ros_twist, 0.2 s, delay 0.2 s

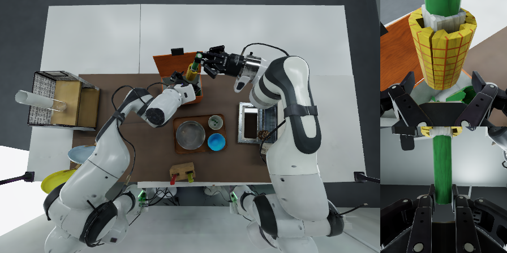R 748 -50 435, 29 96 -6, -95 29 8, 24. L 750 -19 270, 71 -36 -60, -54 -83 -15, 87. Camera 435 -17 874, 9 0 -100, 0 -100 0

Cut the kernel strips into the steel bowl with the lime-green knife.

right_twist: {linear: {x: 0.000, y: 0.000, z: 0.000}, angular: {x: 0.00, y: 0.00, z: 0.00}}
right_gripper: {position: 0.000}
left_twist: {linear: {x: -0.130, y: 0.048, z: 0.054}, angular: {x: 0.18, y: 0.09, z: -0.24}}
left_gripper: {position: 0.088}
